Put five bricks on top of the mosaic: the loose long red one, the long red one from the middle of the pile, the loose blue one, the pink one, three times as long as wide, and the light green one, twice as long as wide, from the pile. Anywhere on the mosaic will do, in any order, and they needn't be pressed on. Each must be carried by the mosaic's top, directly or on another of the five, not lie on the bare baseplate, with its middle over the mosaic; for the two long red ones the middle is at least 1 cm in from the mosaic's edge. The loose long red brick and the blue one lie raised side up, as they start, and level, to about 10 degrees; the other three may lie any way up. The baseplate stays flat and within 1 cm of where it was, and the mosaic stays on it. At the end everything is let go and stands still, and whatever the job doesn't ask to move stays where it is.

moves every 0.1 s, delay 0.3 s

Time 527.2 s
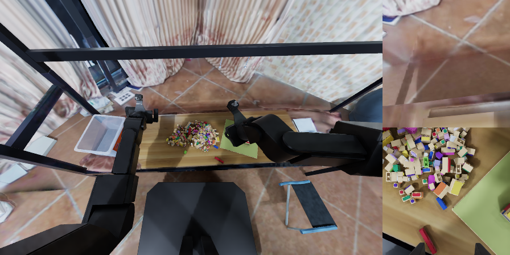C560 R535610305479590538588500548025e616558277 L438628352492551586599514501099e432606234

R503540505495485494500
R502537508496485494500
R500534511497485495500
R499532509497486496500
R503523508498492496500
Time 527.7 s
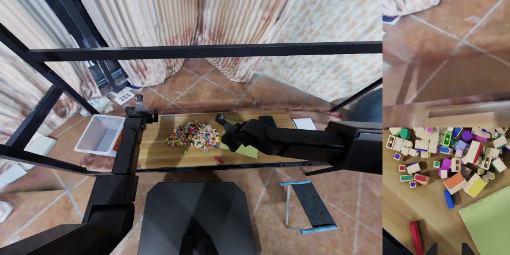C560 R534628305476594523568499573015e616558278 L438628352492551586599514501099e432606234

R504519508499496497500
R500516506500495498500
R500516505500496498500
R500513505500497499500
R502510506500498498500
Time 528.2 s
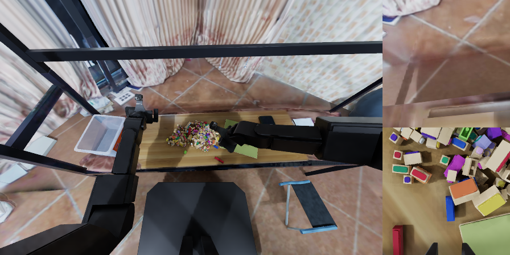C560 R533640306476596514552500585015e612558282 L438628352492551586599514501099e432606234

R502509505
R500508505
R500508504
R500510502
R500509501
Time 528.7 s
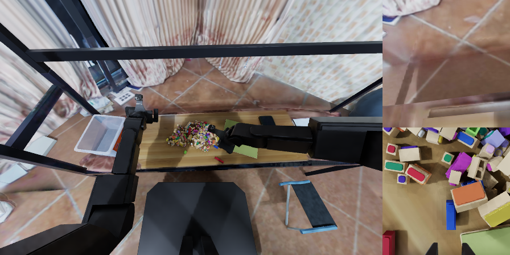C560 R533645307477597512549501587015e610560283 L438628352492551586599514501099e432606234

R500506500
R500504499
R500504499
R500504499
R500504499
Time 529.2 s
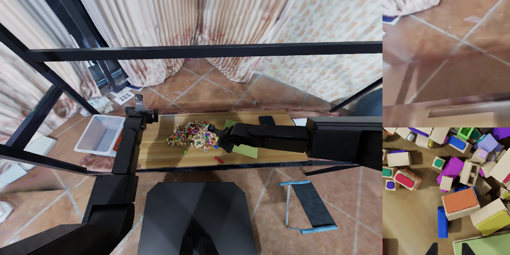C560 R533647308477597513549500587015e609560284 L438628352492551586599514501099e432606234

R499503498
R499502498
R500501498
hold
hold
R498503498
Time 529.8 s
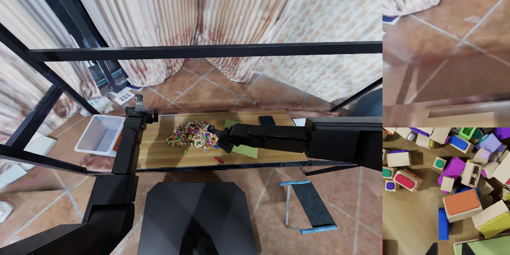C560 R533647308478597513549499587015e608561284 L438628352492551586599514501099e432606234

R496506497500499500500
R496508497
R499507499
R501507500
R501508501
R500507500
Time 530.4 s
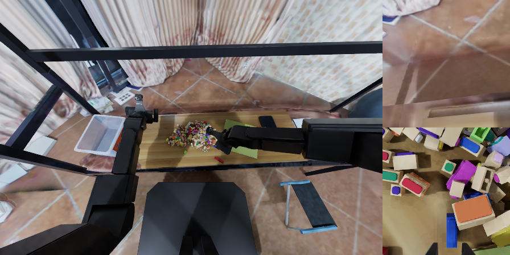C560 R532650307477597513548500588015e607562284 L438628352492551586599514501099e432606234

R500506500
R500507500
R500507500
R500504500
hold
